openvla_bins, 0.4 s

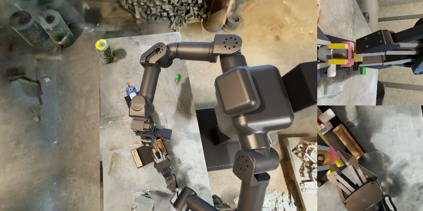R -27 212 1046, 22 57 79, -23 82 -53, 22. L -14 257 1101, -41 -79 46, 91 -39 14, 26. Camera 1220, 0 -31 -95

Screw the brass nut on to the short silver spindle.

128 127 129 138 180 204 0 128 128 128 128 128 128 0
